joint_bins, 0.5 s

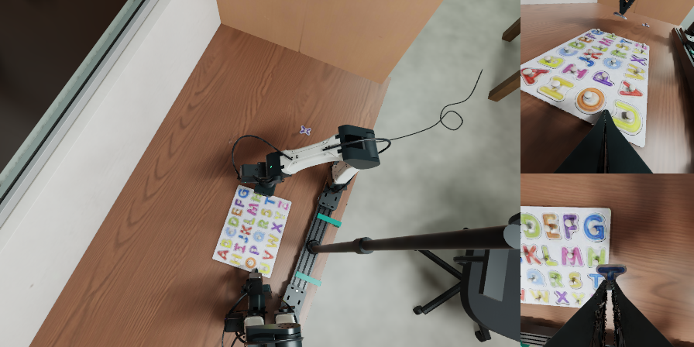R joints 27 89 52 -44 0 18, 254 -126 78, 15 6 -99, 15 -99 -4, 8. L joints 26 94 8 -12 62 89, 155 165 19, 34 -81 -47, -88 -45 13, 0. Camera 166 119 1115, 11 -27 -96, -92 -39 0

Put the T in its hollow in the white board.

150 141 129 127 127 148 0 128 128 128 128 128 128 0
